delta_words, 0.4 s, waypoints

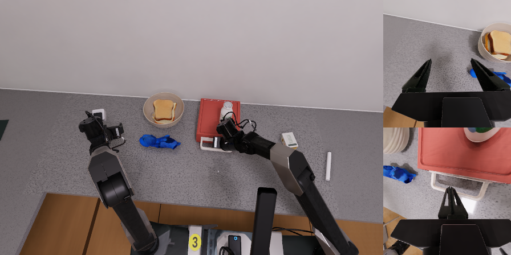R 108 922 492, -33 83 45, 94 34 6, 0. L -344 818 515, -15 57 80, 98 1 18, 94. Camera 1002, -1 85 53, 100 1 0

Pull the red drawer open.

R left 1 down 35 away 13 tipaway 0 L right 0 tipaway 0 open 1
